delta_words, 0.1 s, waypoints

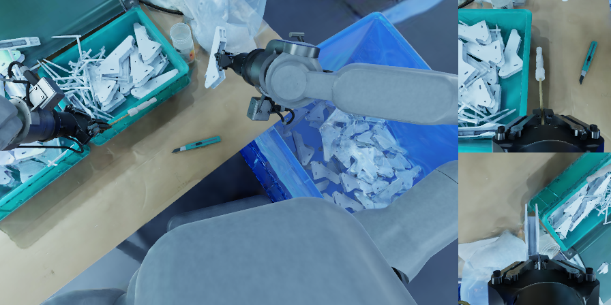R -30 674 407, -47 67 57, -86 -48 -15, 2. L -293 720 241, 30 92 27, 65 1 -76, 4. Camera 857, 0 97 24, 100 0 0

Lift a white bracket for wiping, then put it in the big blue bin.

R right 120 down 23 near 12 tipnear 5 cw 13 tipright 20 close 2 L right 34 down 84 near 26 tipaway 5 ccw 4 tipright 6 close 4
